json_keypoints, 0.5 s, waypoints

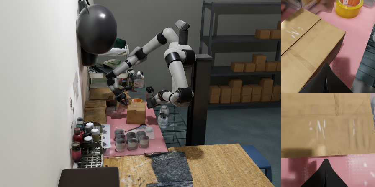R 352 -106 120, -54 13 -83, 20 98 2, 0. L 200 -68 120, 39 -71 -59, -88 -47 -1, 0. Camera 453 1796 897, -10 -93 -34, -99 11 0
{"right": {"points": [417.1, -121.9, 219.6, 350.3, -116.2, 119.6, 354.4, -96.7, 120.0]}, "left": {"points": [152.9, 16.9, 190.4, 190.7, -73.0, 119.8, 208.3, -63.5, 120.0]}}

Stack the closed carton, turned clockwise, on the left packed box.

{"right": {"points": [422.6, -103.3, 221.3, 358.1, -107.4, 119.7, 359.7, -87.4, 119.9]}, "left": {"points": [144.6, 6.7, 185.1, 186.0, -82.3, 115.4, 203.2, -72.1, 115.4]}}
